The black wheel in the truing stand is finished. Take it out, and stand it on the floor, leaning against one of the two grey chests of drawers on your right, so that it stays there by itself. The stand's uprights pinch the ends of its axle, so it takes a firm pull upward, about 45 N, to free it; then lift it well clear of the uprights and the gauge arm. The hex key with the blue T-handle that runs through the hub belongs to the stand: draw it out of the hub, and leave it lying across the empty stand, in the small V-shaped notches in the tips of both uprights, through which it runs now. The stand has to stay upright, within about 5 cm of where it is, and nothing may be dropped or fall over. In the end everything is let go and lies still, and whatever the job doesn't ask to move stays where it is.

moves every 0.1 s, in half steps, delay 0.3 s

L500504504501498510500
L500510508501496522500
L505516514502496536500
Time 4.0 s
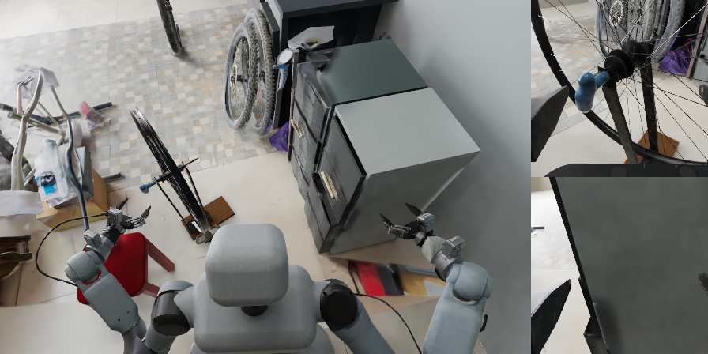C557 R598731368461530587592505539101e590743226 L368761391532523592594501467102e395789263

L507520518504494546500e500488464
L509520520505494550500e504488462
L511524517501494550500
L511518517503494550460
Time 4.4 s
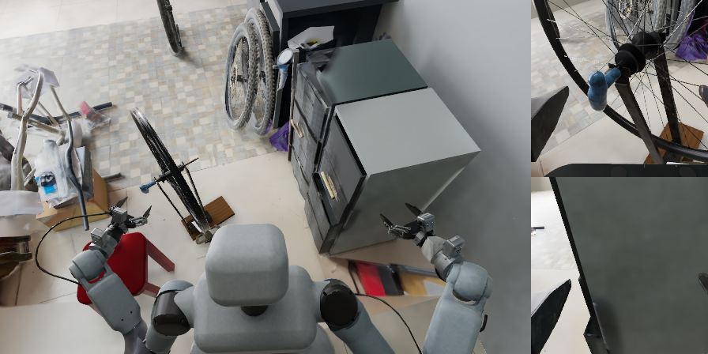C557 R598731368461530587592505539101e590743226 L367763394521527594593524472102e396789260

L513518517505496550460
L513520517505496548460
L511520517503494548474
L513520517503494548486
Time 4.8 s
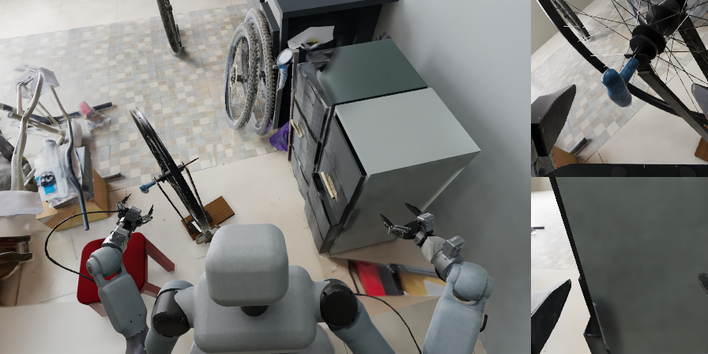C557 R598731368461530587592505539101e590743226 L367768398505530595578558478072e398787254

L515518517505494550494
L515522517503494548500
L515524519503496548500
L513522519503496548500
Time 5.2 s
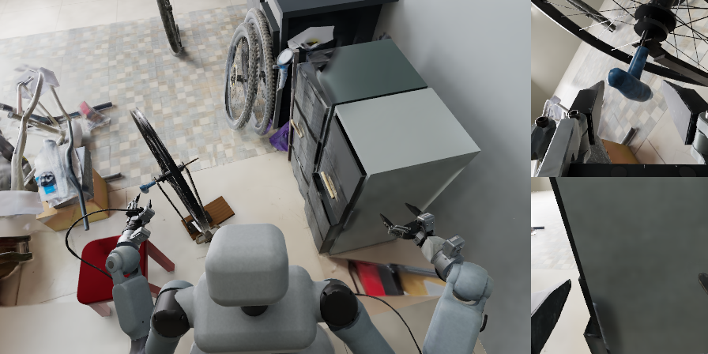C557 R598731368461530587592505539101e590743226 L366771401490527596557581483048e399786249

L513528519502494546500
L511524515502496536500
L511522513499498526500
L502512506499498514500
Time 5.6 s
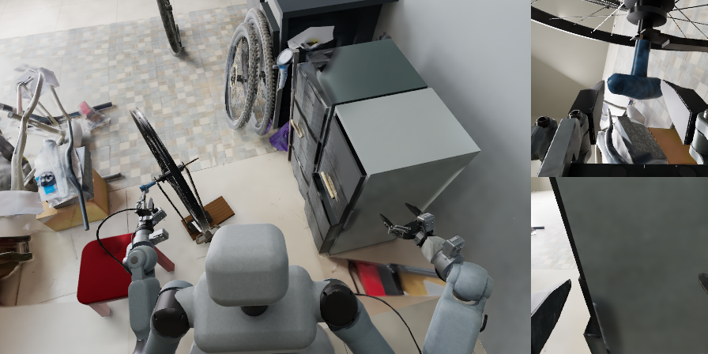C557 R598731368461530587592505539101e590743226 L367774405474516595520597489047e400784246

L502506502
hold
hold
L497502512
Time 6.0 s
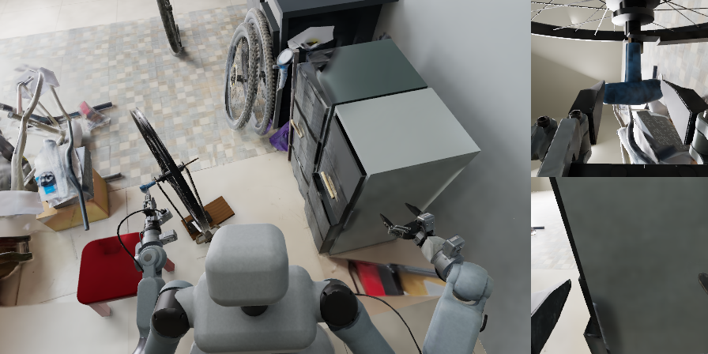C557 R598731368461530587592505539101e590743226 L368777407472514595509599488047e399784247

L495506522
L492510538
L490512545
L492510532
L493508526
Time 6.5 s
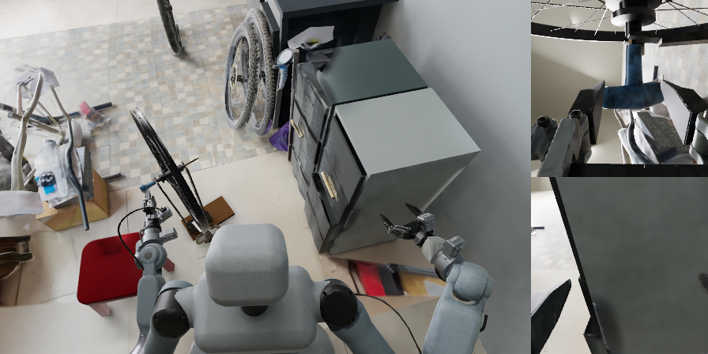C557 R598731368461530587592505539101e590743226 L368778411472513595509599489047e398785250

L493506526
L493506526
L495506520
L497506516
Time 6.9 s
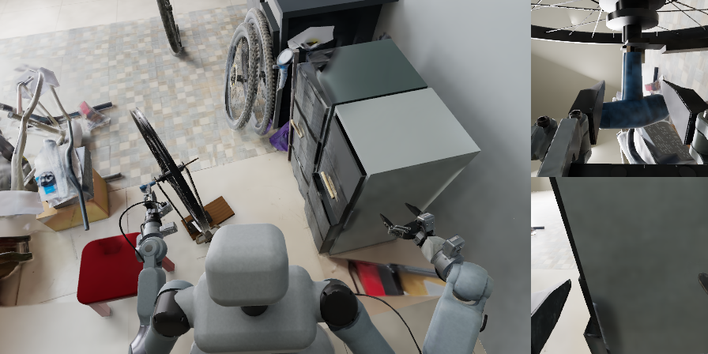C557 R598731368461530587592505539101e590743226 L366779417472513595509599489047e396787256

L497504514
L497504514
L495502514
L495504512
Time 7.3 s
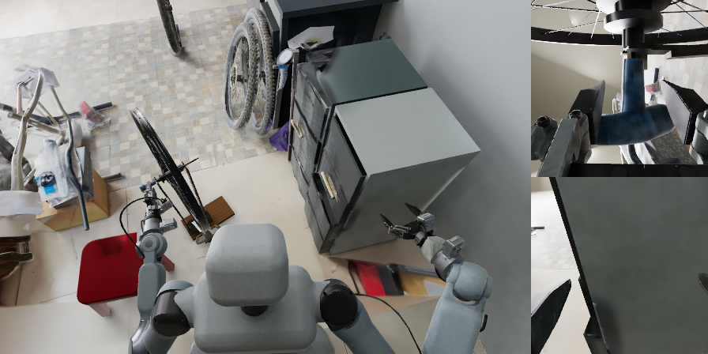C557 R598731368461530587592505539101e590743226 L365780421472513595509599489047e395788260

L496502508
L500502504500502500460
L502502502500502500460
L500502500500500500465
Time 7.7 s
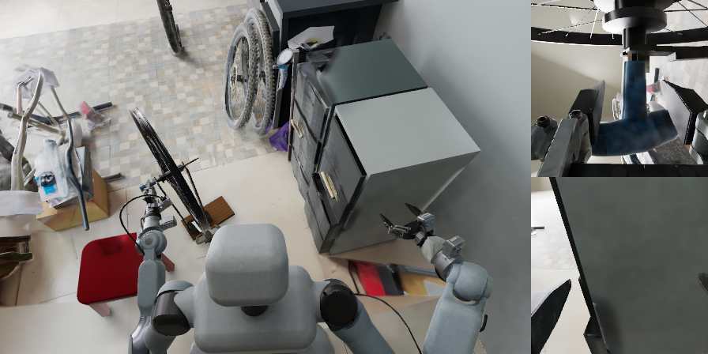C557 R598731368461530587592505539101e590743226 L364780423472513595509599489047e394788262

L498500500500500500481
L498500500500500500481
L500500500500500500481
hold
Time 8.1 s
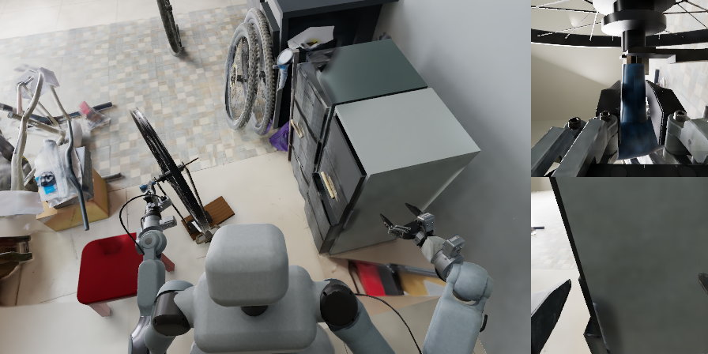C557 R598731368461530587592505539101e590743226 L365780423472513595509599489020e394788262

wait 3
R486498495502496500500 L490500495
R470498492502492502500 L481500487
R447496485504484504500e493462478 L465500476
R431494482506478504500e491452472 L456500468
R412502473506474504500 L442500459
R394498470508470506500 L433500451
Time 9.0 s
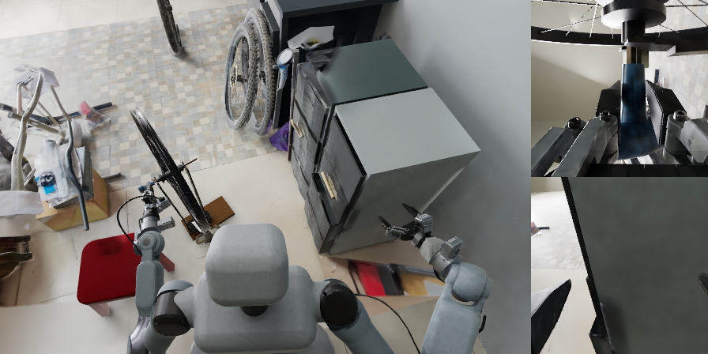C557 R592729366455526585589505545101e589742225 L362780421473513595509599489020e393787260

R388494468510466507500e494490492 L419500442
R388490468510466505500e500488496 L411500437
R388494472506468506500 L402500431
R384488474508470506500 L402500431
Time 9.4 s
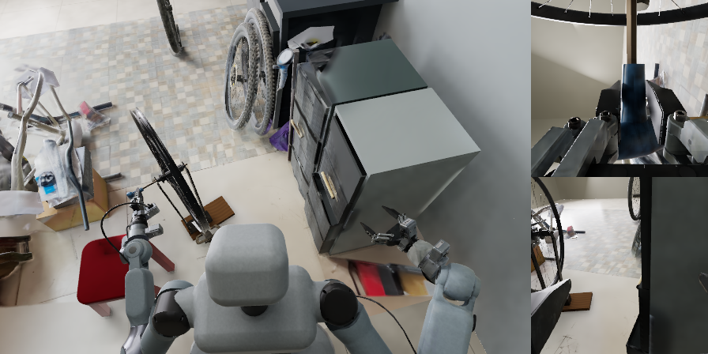C557 R575729362440521577580505560101e587739222 L351780413473513595509599489020e392784254

R385482482508472506500 L404500431
R385476488508474504500 L404500433
R386470496506478502500 L406492433
R386464502504480502500 L408482435
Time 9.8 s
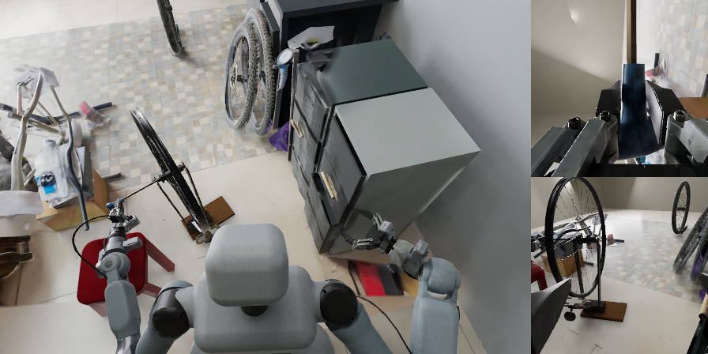C557 R550726356423513562563503578101e590738224 L331780399473513595509599489020e389778245

R388462508502484502500 L446440459504498504490
R393460516502488502500 L481406481506498506490
R395456522504490498500 L512384501506502506490
R399456525504492496500 L520380507506502506490
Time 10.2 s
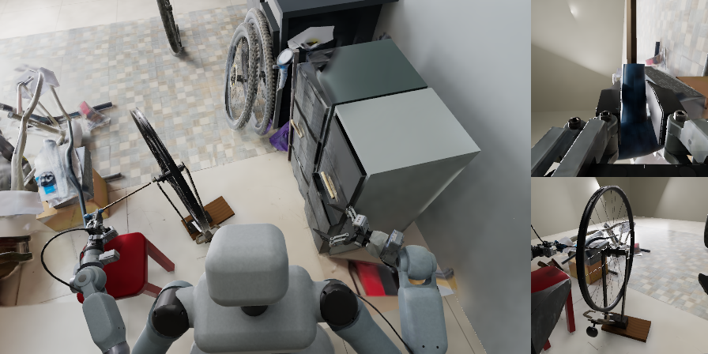C557 R531720357416510553554502584101e597739231 L316778388472513595509599489020e387773241

R402454531506492494500e584444620 L522378507508502508490
R404454537510492491500e582428640 L522382507508502508490
R410458545517494485500 L522382507506500506490
R417456550521494481500 L524382507506500506490
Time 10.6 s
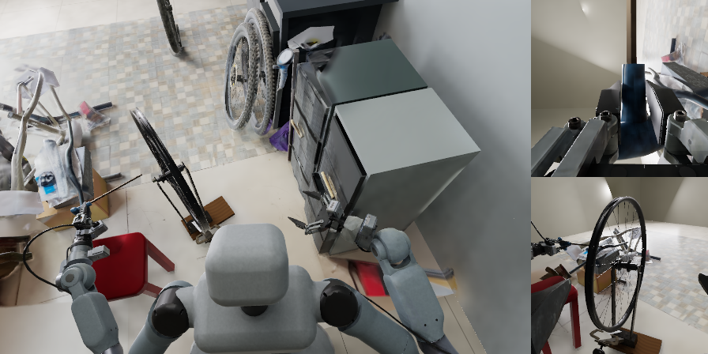C557 R510710364413509549549500587101e611735250 L316757387472509596506600493020e384770240

R431458556525494479500 L526378507508502508490
R445462559529496478500 L522380505508502506490
R457466558531498478500 L520382505508500506490
R463470556529498476500 L522382505508500508490
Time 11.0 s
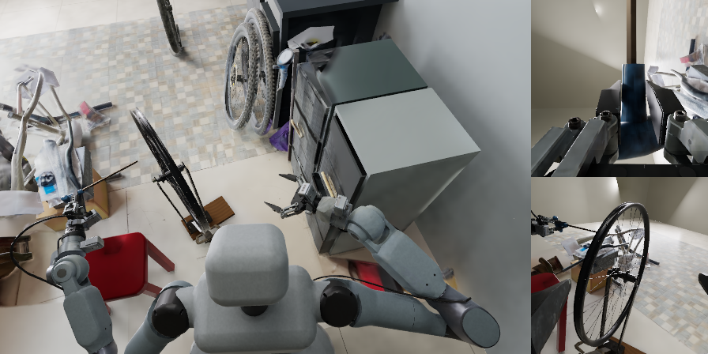C557 R493702373413514547545484588101e624719280 L320735388471504596503600497020e380768242

R465470556529498476500 L524382505506502506490
R465470556529498476500 L522380505506502506490
R465472556529498478500 L533386510508502508490
R465472556529498478500 L545394516510502507490
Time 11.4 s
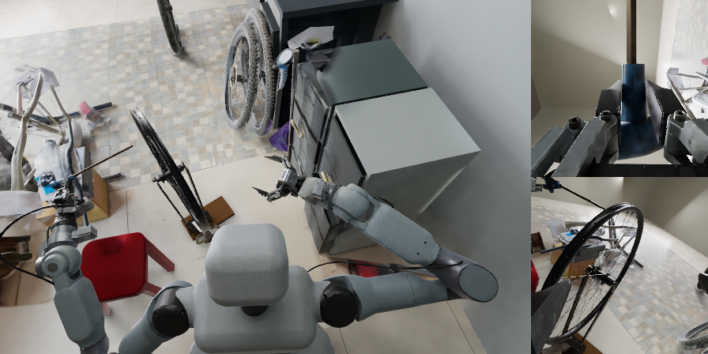C557 R482695386415519548537456582101e623704305 L324709390472499596500600501020e371764248

R465472554527498479500 L568414528510506505490
R467474554527498477500 L584430538508510506490
R467476556529498476460 L599460547508512508490
R467474558529498476460 L603480549508512508490
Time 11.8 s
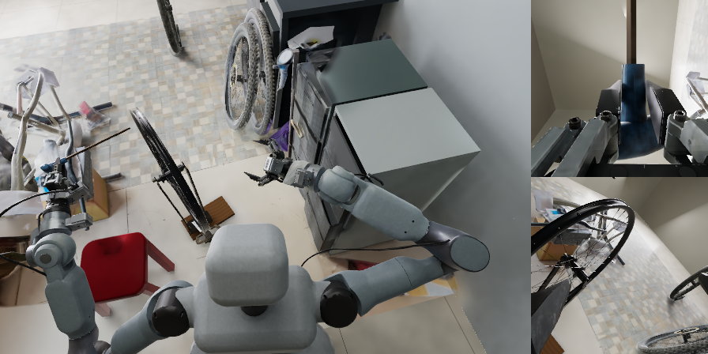C557 R475690396417522551527436572101e618695318 L330691392473493596496600507020e364758255

R465474558527498479460 L605500551506512506490
R465472558527498479467 L609500550506512506490
R463474558527498477479 L609506550506514506490
R463472560527498477489 L609506552506514506490
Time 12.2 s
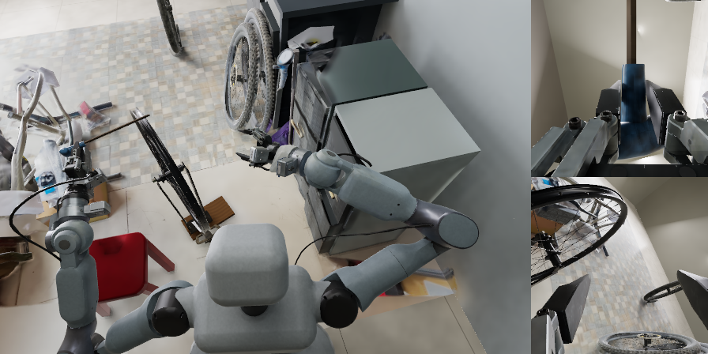C557 R467685408420525555511417555061e609684331 L350683403481485597493599514020e358752260

R453478567527500479500 L605506553506512504490
R448482575525500481500 L607506550506512506490
R443498565515498487500 L594506543504512506490
R449506561508500494500 L580508536504510504490
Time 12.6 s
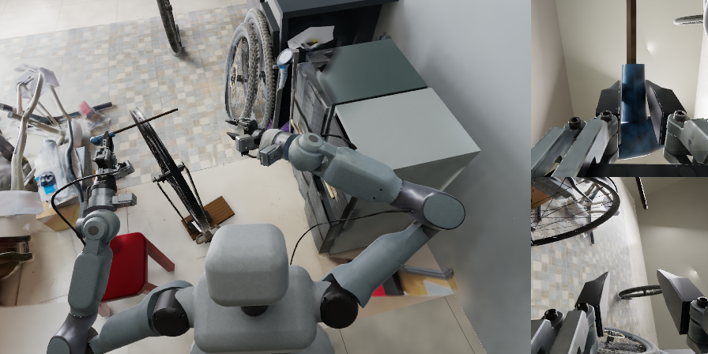C557 R458679419424527559496407537041e598675339 L371683413489480597492598519020e354744266

R460512544 L555502525504508502490
R470512532 L545504520502506502490
R487506519 L521500509
R496504508 L508502504
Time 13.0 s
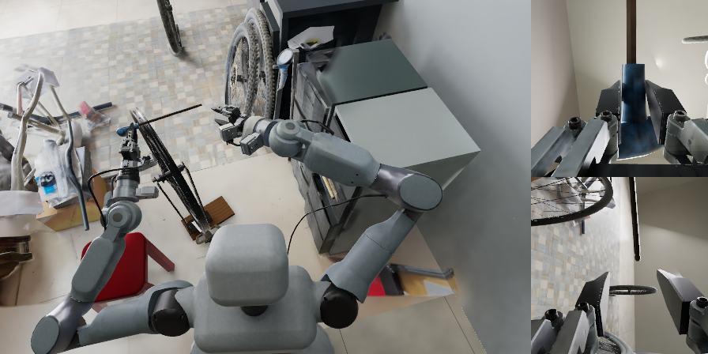C557 R447680430425528560489405529041e587670347 L387685421496476597491597523020e349734272

R502500504
hold
L502496498
L502496498
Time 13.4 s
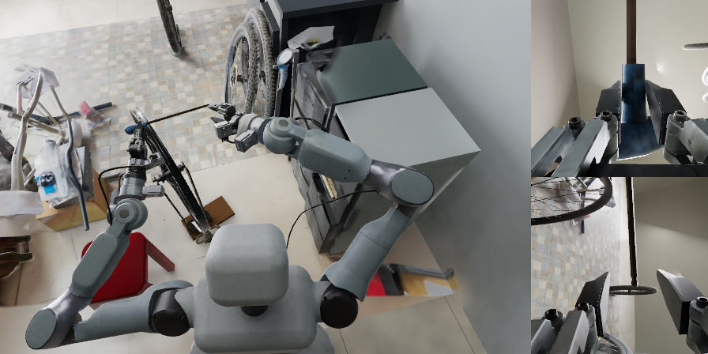C557 R445681432425527560489405529041e584669349 L389685422497476597491597524020e348730274

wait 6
R490502507
R479504513
R463510524500498500500
R457510528
R471508524500498500500
R477504519
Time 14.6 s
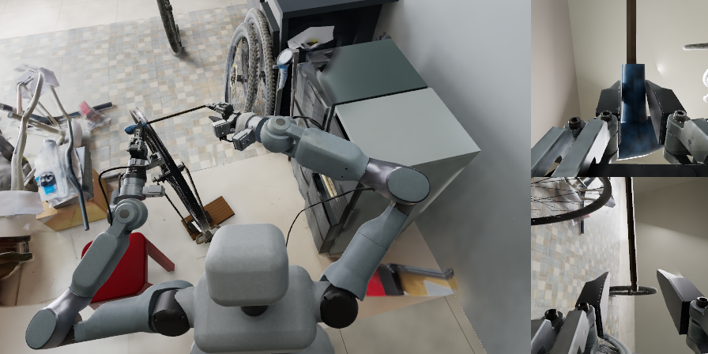C557 R442681434425527560489405529041e582669351 L389685422497476597491597524020e348730274

R481506521
R477508515
R483506513
R487504511
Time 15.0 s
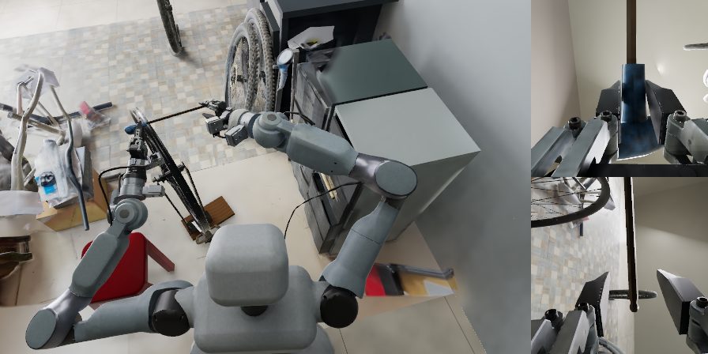C557 R436683439424527559488405529041e575669355 L389684422497476597491597524020e348730274

R489504511
R488504509
R490504507
R490504507
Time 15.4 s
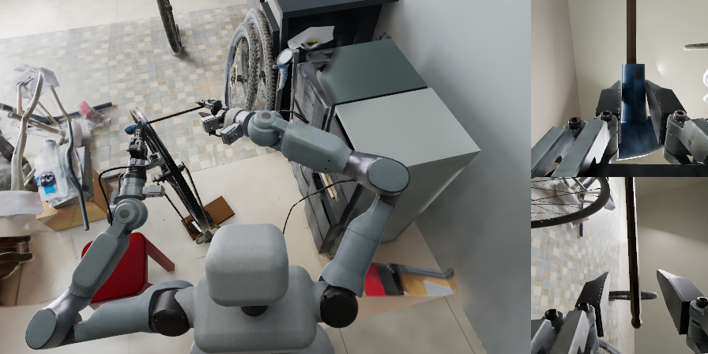C557 R433684441424527559488405529041e572669357 L389684422497476597491597524020e348730274

R490504507
R492502504
R496500502500500500460
R498500500500500500460
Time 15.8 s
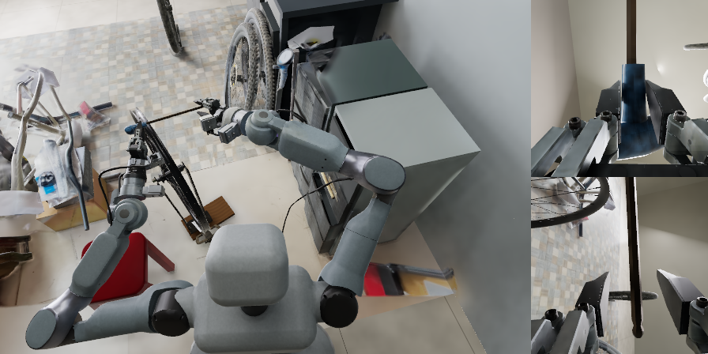C557 R431684442424527559488405529041e570670358 L389684422497476597491597524020e348730274

R498500498500500500472
R498500498500500500491
R498500498500500500493
R498500498500500500493
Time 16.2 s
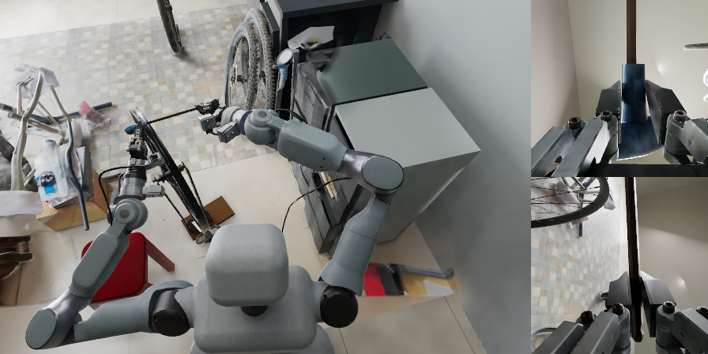C557 R431685443424527559489405529009e570670358 L389684422497476597491597524020e348730274

R498500498500500500493
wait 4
L500500500500500500533
L500500500500500500533
L500500500500500500528
R502498504 L500502502498500500510
R502498504
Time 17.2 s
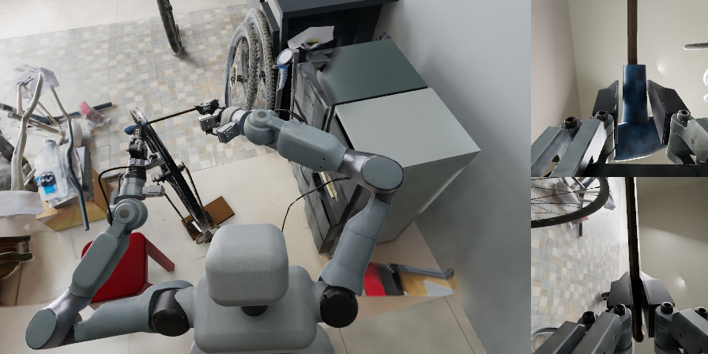C557 R430685442424527559488405529008e569670358 L389684422497475597491597524043e348730274

R502498502
hold
hold
hold
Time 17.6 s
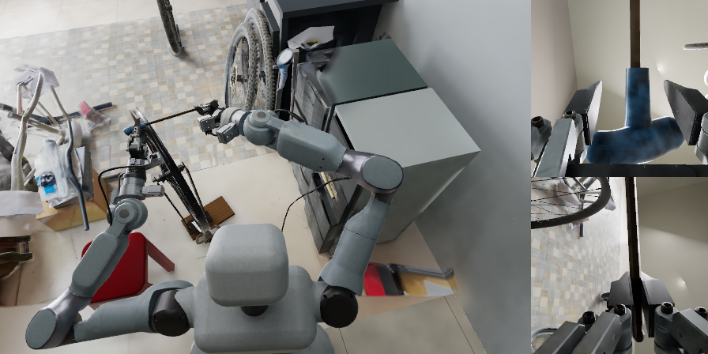C557 R430685443424527559488405529008e568669359 L389684422497476597491597523052e348730274

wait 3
R494496506500504500493
R487494513500508500493
R475488521500514500493
R472482530500520500493
R487486559500524500493
R507496586502526500493
R530508607500528502493 L488506501498504498500
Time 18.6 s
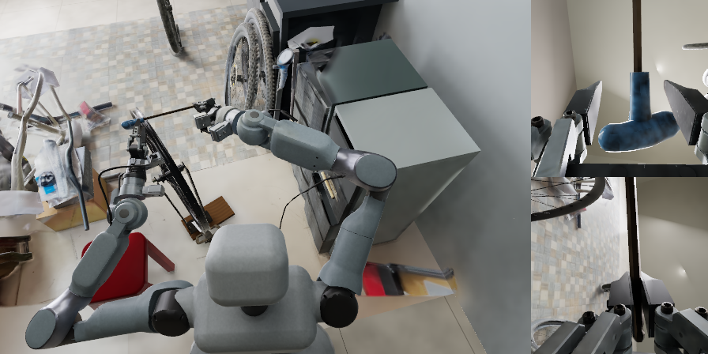C557 R428685447430528565491405531008e564668360 L389684422497476597491597523052e348730274

R536518606498526500493 L476510503494508498500
R536518604498526500493 L452520507490512495500
R534520604500526500493 L440524509488516493500
R531540596500522500493 L437532513486516493500
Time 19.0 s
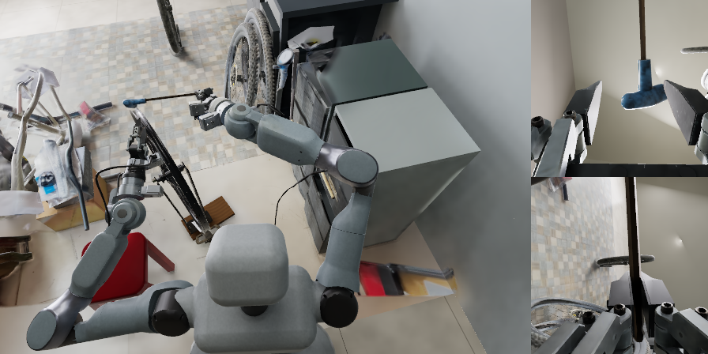C557 R431685466444528578497405532008e552669363 L388686423500478598492597522052e348733273

R529558589500520500493 L445536517486516495500
R521582565498516498493 L463538518486514493500
R510598544498510498493 L475538517486514493500
R503608522 L489536517484518495500
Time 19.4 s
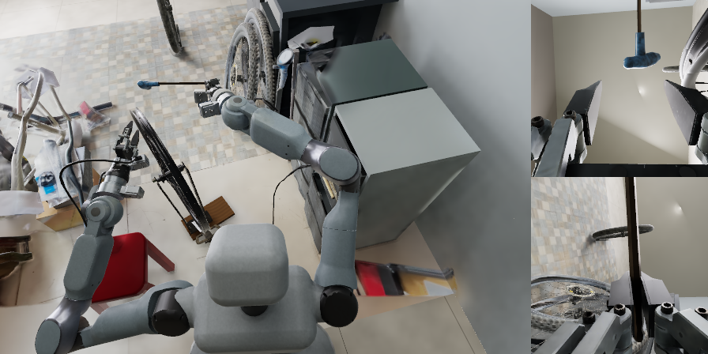C557 R437692485457528586503405532008e544674367 L380691425514488598498599512052e350738270

R500612508 L487536519484518495500
R494614500 L487534519486516495500
R492614498 L487538519484516495500
R494614498 L489532515486514495500
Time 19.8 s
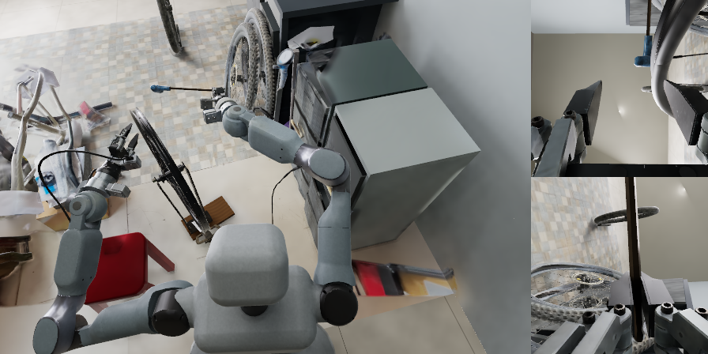C557 R438712491461528588504406532008e541684372 L378698428527498596503600501052e349735272

R492614496 L487524513490508497500
R490612497 L490516509496504498500
R490612497 L496508502
R494610500 L498506500
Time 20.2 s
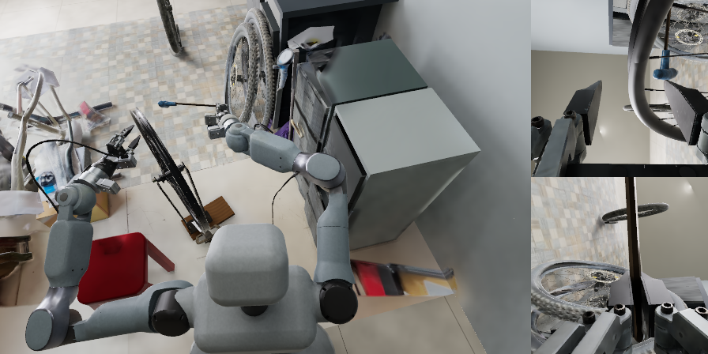C557 R438734491461528588504406533008e540695375 L377704431537505593506599492052e347730274

R496610502 L500504500
R496596500 L500504500
R496582500 L500504500
R496556500 L500504500
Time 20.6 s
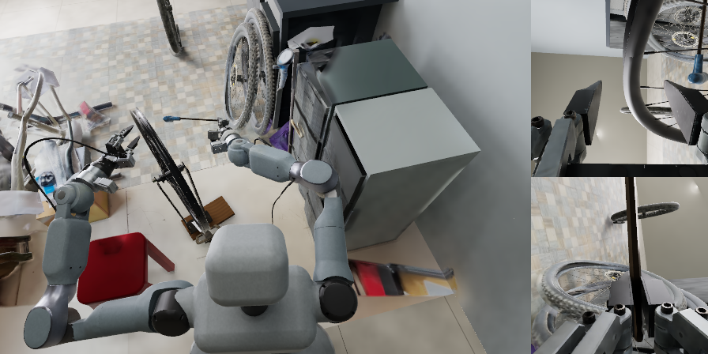C557 R437756491461529587504406533008e538707376 L376704431537505593506599492052e347729275

R496544500
R496520500
R496506500
R496498500
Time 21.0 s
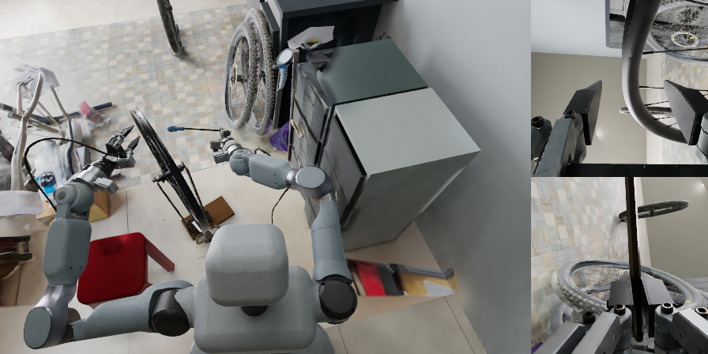C557 R437768491461529587504406533008e536714377 L376705431537505593506599492052e347729275

R496498498
R494498498
R494498498
R496498498
